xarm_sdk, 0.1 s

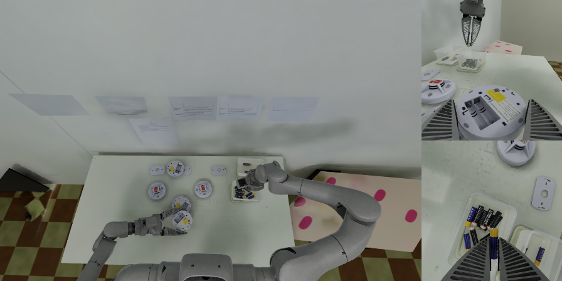R 425 -187 111, 15 12 -98, 94 31 18, 12. L 241 142 78, 22 -91 -35, -97 -23 1, 115. Camera 38 -21 1296, 48 3 -87, 3 -100 -1
right.set_servo_cartesian([424.7, -187.1, 110.7, 169.8, -3.8, 108.9])
right.set_gripper_position(87)
left.set_servo_cartesian([241.0, 141.7, 77.7, 178.4, -69.6, -75.0])
left.set_gripper_position(817)

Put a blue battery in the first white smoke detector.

right.set_servo_cartesian([395.0, -169.3, 109.1, 171.7, -4.5, 108.2])
right.set_gripper_position(58)
left.set_servo_cartesian([231.5, 113.9, 79.5, 181.1, -69.7, -84.5])
left.set_gripper_position(783)
